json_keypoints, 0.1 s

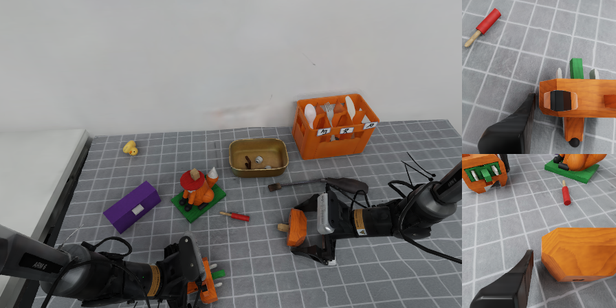R 279 -99 29, 17 80 -58, 98 -22 -1, 99. L 165 122 32, 16 -55 -82, -96 -30 1, 99. Camera 11 42 616, 66 2 -75, -1 -100 -3
{"right": {"points": [258.4, -194.6, 98.7, 221.1, -86.1, 29.6, 337.3, -111.9, 28.8]}, "left": {"points": [145.3, 188.0, 130.2, 108.3, 104.5, 32.4, 221.5, 139.7, 31.4]}}

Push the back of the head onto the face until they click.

{"right": {"points": [260.0, -194.0, 99.8, 225.8, -85.3, 31.2, 338.0, -110.9, 31.3]}, "left": {"points": [148.6, 186.1, 131.8, 114.3, 101.7, 34.7, 224.6, 135.4, 35.0]}}
